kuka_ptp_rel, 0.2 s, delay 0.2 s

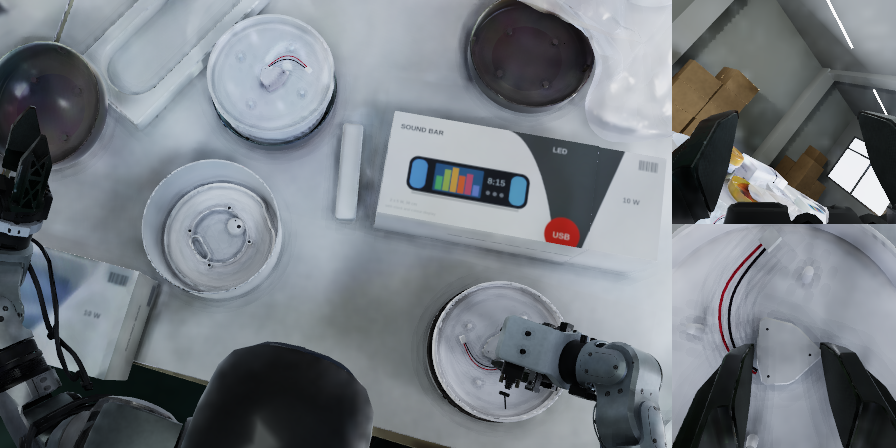R joints -15 -70 16 -4 15 1 69, 205 -196 79, 3 56 -83, 100 -5 0, 36. L joints 0 37 50 4 -90 28 -48, 251 351 281, 84 -15 53, -49 -62 61, 69. Camera 105 -11 978, 20 6 -98, 30 -96 0

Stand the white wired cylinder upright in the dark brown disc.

R: PTP_REL {A1 0.04, A2 -0.02, A3 0.23, A4 0.21, A5 -0.08, A6 -0.31, A7 -0.22}
R: GRIP(48.1)
L: GRIP(70.4)
